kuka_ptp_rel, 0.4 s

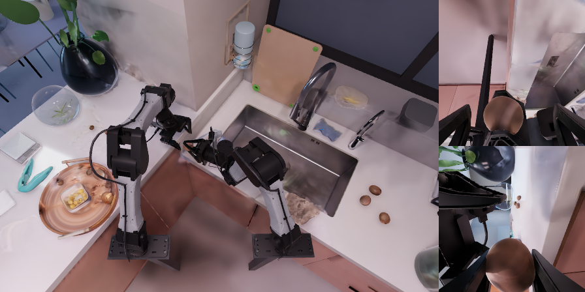R joints 34 127 46 74 -28 86, 367 94 81, 46 88 -10, -4 -10 -99, 40. L joints -10 126 108 -77 24 -69, 389 112 94, -16 -39 -91, 87 -49 6, 81. Camera -135 -20 968, 49 -1 -87, -1 -100 1

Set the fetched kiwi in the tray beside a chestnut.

R: PTP_REL {A1 0.19, A2 0.04, A3 0.50, A4 -0.50, A5 0.20, A6 0.14}
R: GRIP(35.0)
L: PTP_REL {A1 -0.60, A2 -0.43, A3 -1.16, A4 1.04, A5 0.05, A6 -0.71}
L: GRIP(81.4)
